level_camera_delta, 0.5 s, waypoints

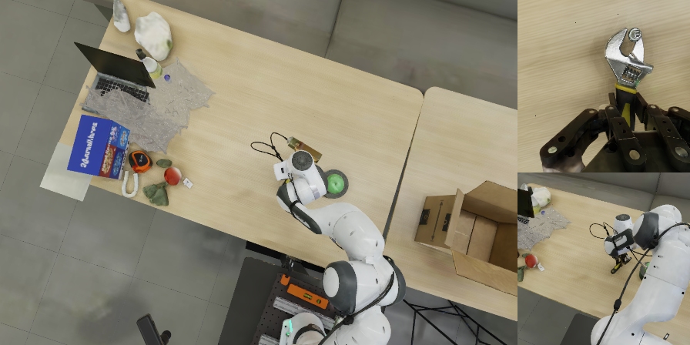R 145 1365 139, 1 100 -2, 84 -2 -54, 28. Camera 1403, 0 99 10, 100 0 0

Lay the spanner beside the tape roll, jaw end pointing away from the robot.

R504517521503485501472
